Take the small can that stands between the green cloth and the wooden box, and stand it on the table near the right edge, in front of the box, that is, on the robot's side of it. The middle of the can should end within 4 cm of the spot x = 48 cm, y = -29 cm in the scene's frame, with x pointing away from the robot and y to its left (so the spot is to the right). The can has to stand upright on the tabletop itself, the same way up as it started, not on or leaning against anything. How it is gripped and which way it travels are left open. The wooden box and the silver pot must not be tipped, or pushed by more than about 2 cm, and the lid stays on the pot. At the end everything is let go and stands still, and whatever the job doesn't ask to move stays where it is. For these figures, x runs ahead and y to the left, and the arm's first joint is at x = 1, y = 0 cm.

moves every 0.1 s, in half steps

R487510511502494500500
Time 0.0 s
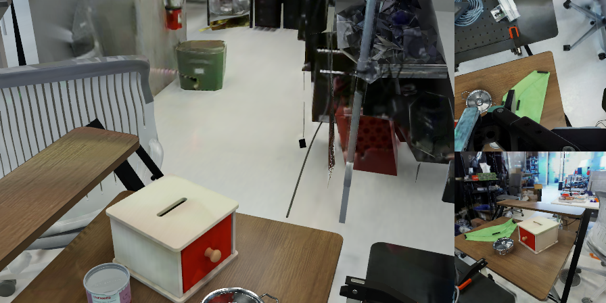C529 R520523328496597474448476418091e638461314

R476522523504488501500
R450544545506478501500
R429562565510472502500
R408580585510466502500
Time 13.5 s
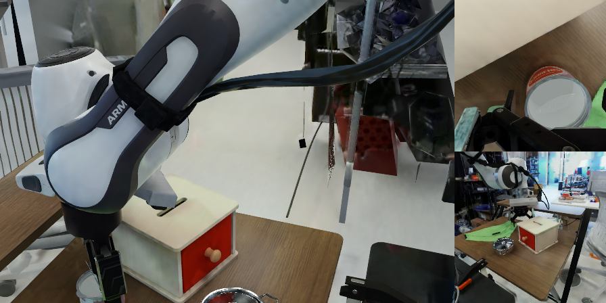C529 R453638388502600500542499409091e543506351

R489520502
R489520502
R489518502
R490514500
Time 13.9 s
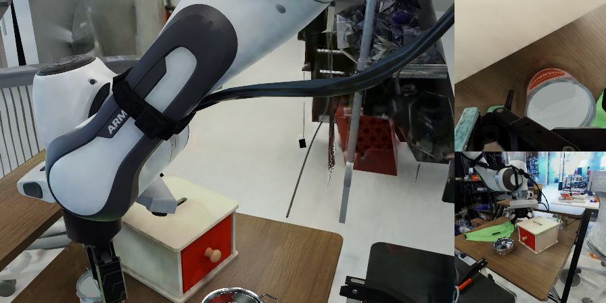C529 R453641388502600500542499409091e542507351

R490510500
R490506500
R490504500
R490502500
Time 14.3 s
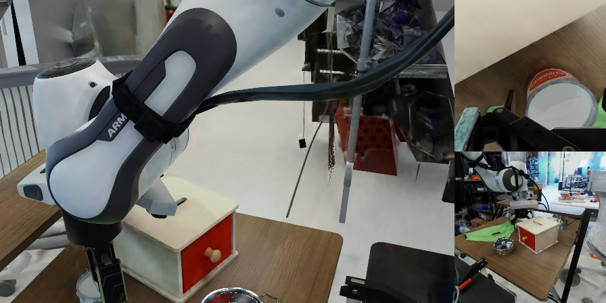C529 R453641388502600501542500409091e542508351

R490502500
R494504499
R496504499
hold
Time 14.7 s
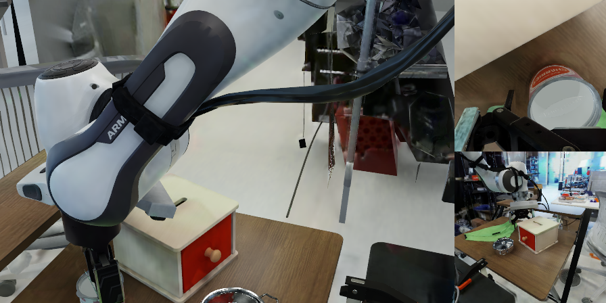C529 R452642388500600501542500409091e542508351

hold
hold
hold
hold
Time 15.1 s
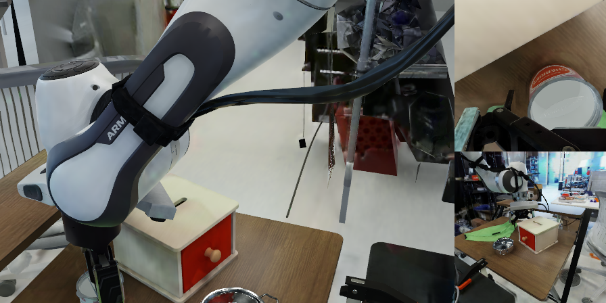C529 R452642388500600500541500409091e542508351

R502498499498498500460
R502498499498498500460
R502498499500498500460
R502498500500498500460
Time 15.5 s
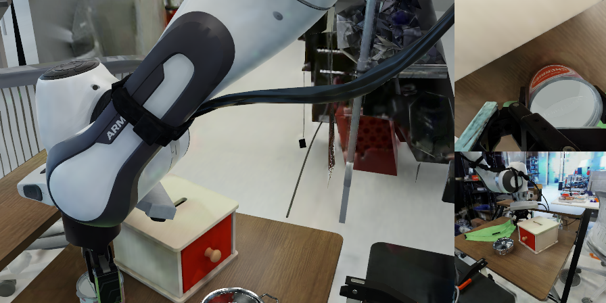C529 R452642388500600500541500409069e542508351

R502498500500498500460
R502498500500498500460
R502498500500500500460
R502498500500500500460
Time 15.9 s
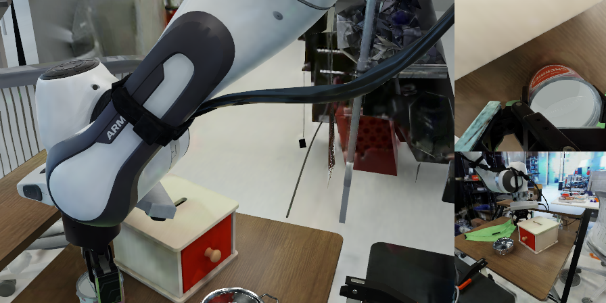C529 R452642388500600500542500409065e542508351

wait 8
R503476495
R506456491
R512412484
R518376476
R541350475
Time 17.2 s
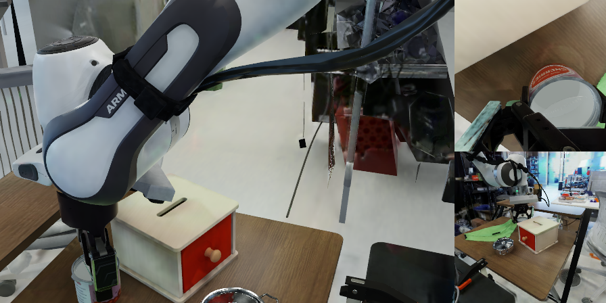C529 R451632388498600501542502409065e545502350

R562336474
R600356493497500495490
R633382514498500493490
R661426539497500495490
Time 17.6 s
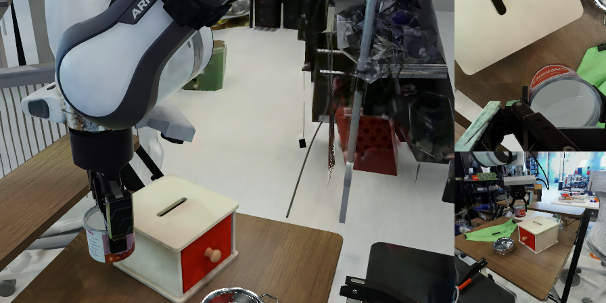C529 R461612389498600501542502409065e555486348

R674458554
R675480561
R668490561
R661492559
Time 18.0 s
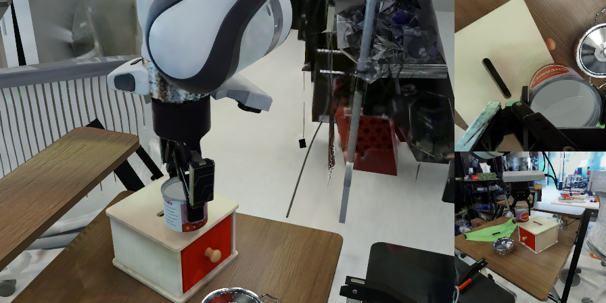C529 R486609400501600500542500409065e567476350

R655492558
R648494559
R646498562
R638514566
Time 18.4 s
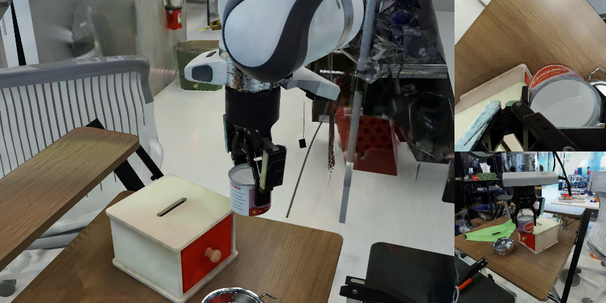C529 R506610410501600500542499409065e576471351

R632530569
R609562570
R588590569
R548610559
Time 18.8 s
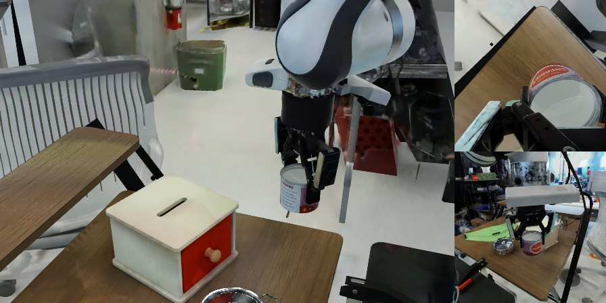C529 R527618421500600500542500409065e580471357

R516624551
R491616539
R473602535
R466578531
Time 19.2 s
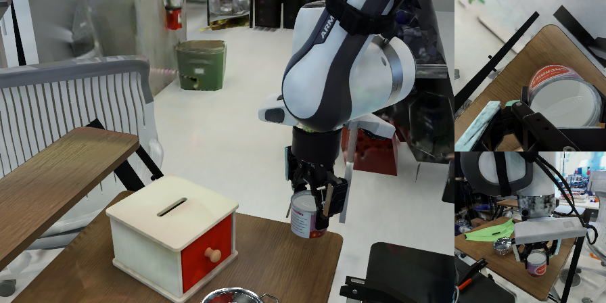C529 R531633425501600500542499409065e575479365

R466560529
R469544525
R474536524
R476528521
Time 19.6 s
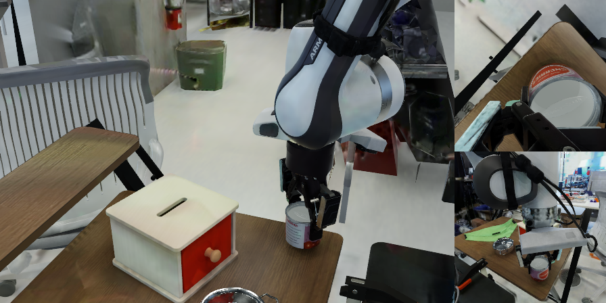C529 R530639427501600500542499409065e572484368

R477524519
R478518515
R478514513
R480512514
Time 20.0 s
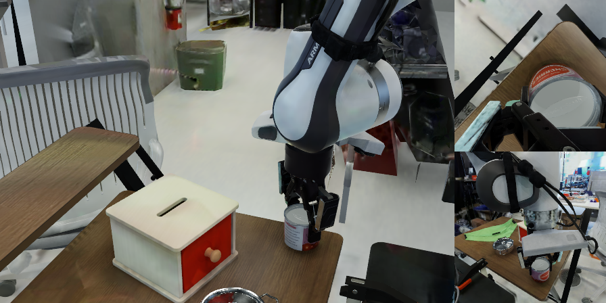C529 R529640427501600500542500409065e571485369

R480512514
R481512512
R485510511
R490510508
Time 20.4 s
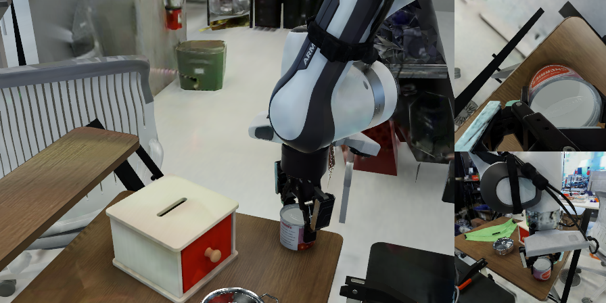C529 R527641428500600500542500409065e571486370

R495506505
hold
hold
R500498498
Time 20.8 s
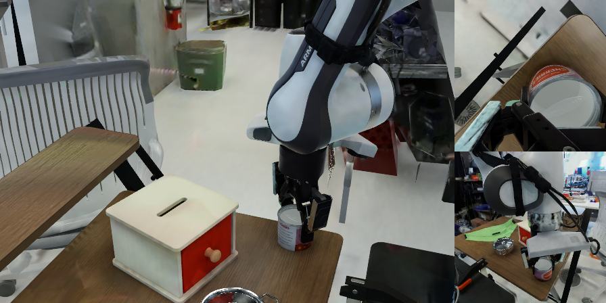C529 R527642429500600500542500409065e570487371

R503496497
R503496497
R503496497
R503496497
R503498497
R503496497
R503498497
R503498497500500498526
R503498497500500498526
R503498497500500498526
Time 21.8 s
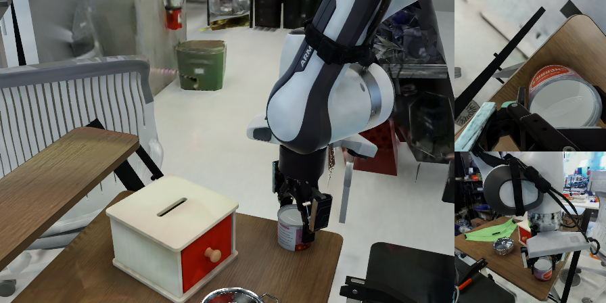C529 R527642429500600500542500409071e570487371

R502496499500500498520
R502496499500500498511
R500496498
R502496499
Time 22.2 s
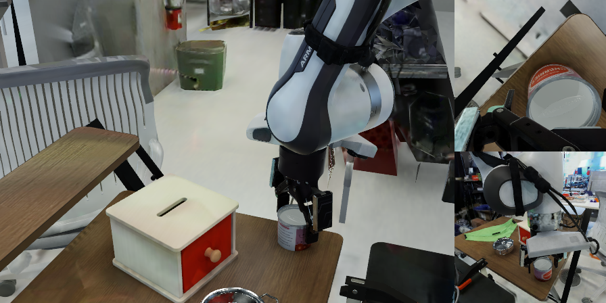C529 R527642429500600500542500409091e570487371

R502496499
R504496501
R502496500
hold
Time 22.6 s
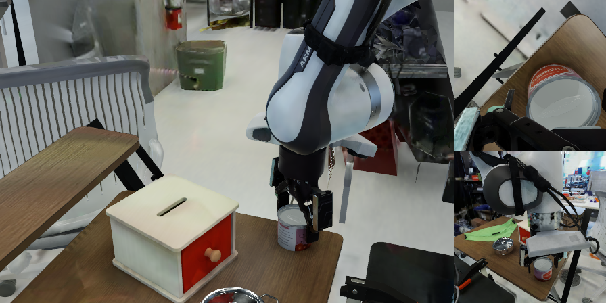C529 R527642429500600500543500410091e570487370

hold
hold
R502482499
R502466499
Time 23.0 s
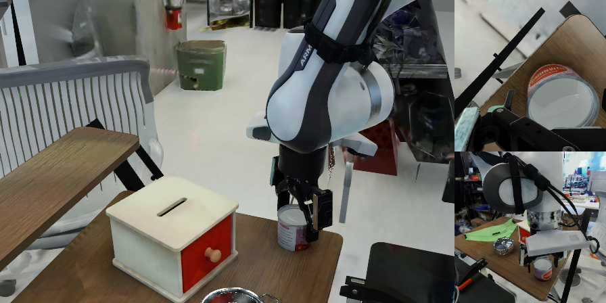C529 R527641429500600500542500409091e571486370

R502430500
R500402498
R500386498
R503382497
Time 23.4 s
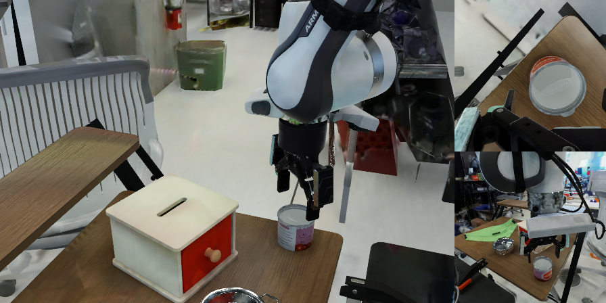C529 R526629430500600500542500409091e574480365

R505400495
R506422493
R506456493
R505482495
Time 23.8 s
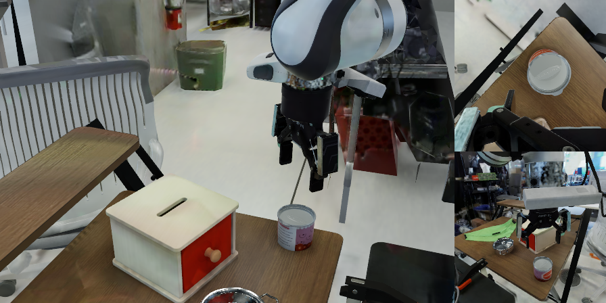C529 R527616429500600500542500409091e580473360

hold
R502506500
R499504504
R497502505
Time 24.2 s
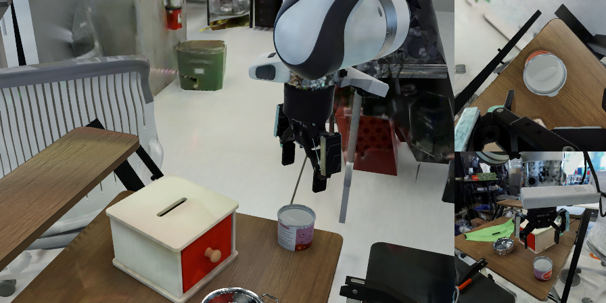C529 R528616428501600500542499409091e580472359

R494502507
R494502507
R494502507
R494502507
R494502507
R495502505
R497504505
R497504503
R497504503
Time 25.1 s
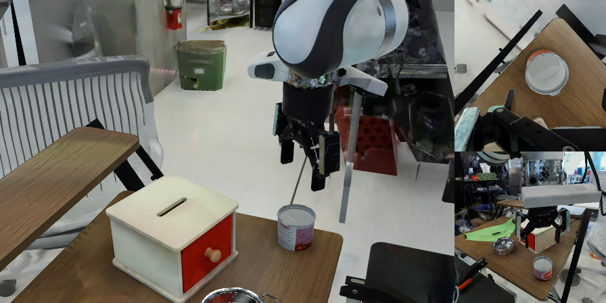C529 R527616429500600500542500409091e580473359

R500504502
R500504502
hold
hold
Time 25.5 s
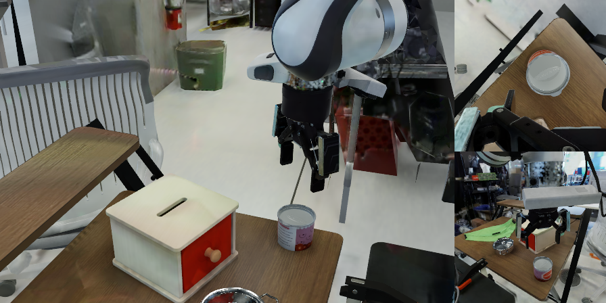C529 R527617429500600500542500409091e580473359

hold
hold
hold
hold
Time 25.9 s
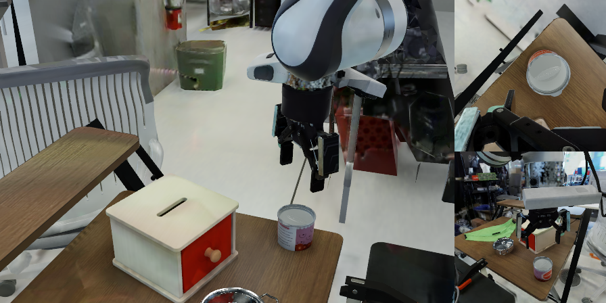C529 R527617429500600500542500409091e580473359

hold
hold
hold
hold
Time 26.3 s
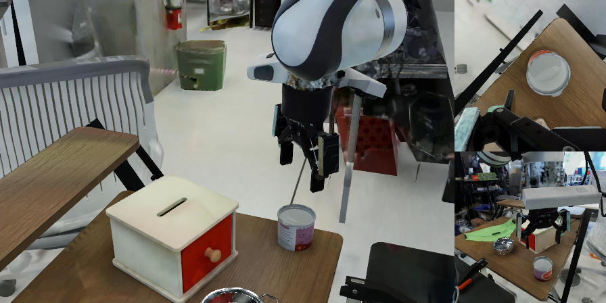C529 R527617429500600500542500409091e580473359

hold
hold
hold
hold
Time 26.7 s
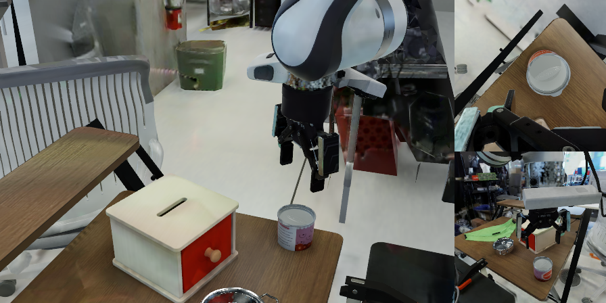C529 R527617429500600500542500409091e580473359

done
